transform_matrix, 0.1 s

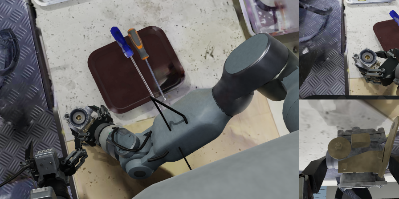R 368 151 46, 60 41 -68, -55 83 1, 77. L 307 206 230, 82 -12 -57, -15 -99 0, 101. Camera 105 41 1200, 21 -8 -97, -35 -94 0
right matrix: -0.574 -0.555 0.602 0.368 -0.373 0.832 0.411 0.151 -0.729 0.012 -0.685 0.046; gripper: 0.077
left matrix: 0.560 -0.147 0.815 0.307 -0.080 -0.989 -0.123 0.206 0.824 0.004 -0.566 0.230; gripper: 0.101

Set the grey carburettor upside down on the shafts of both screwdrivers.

right matrix: -0.573 -0.555 0.603 0.369 -0.373 0.832 0.411 0.151 -0.730 0.011 -0.684 0.046; gripper: 0.036
